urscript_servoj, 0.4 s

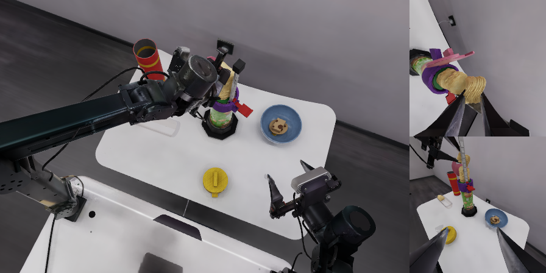R joints -5 40 22 -9 -45 -22, 257 -211 242, 69 64 -34, 68 -73 0, 87. L joints -44 97 88 -26 -21 -102, 404 4 320, 76 -29 -58, 54 -20 81, 26. Camera 75 -68 912, 28 10 -95, 34 -94 0
servoj([-0.0839, 0.6976, 0.3902, -0.1618, -0.7921, -0.3889]) # right
rq_move(2) # right
servoj([-0.7623, 1.6873, 1.5399, -0.4581, -0.3686, -1.7793]) # left
rq_move(179) # left

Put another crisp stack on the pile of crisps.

rq_move(0) # right
servoj([-0.7585, 1.6880, 1.4967, -0.4034, -0.3598, -1.7698]) # left
rq_move(185) # left
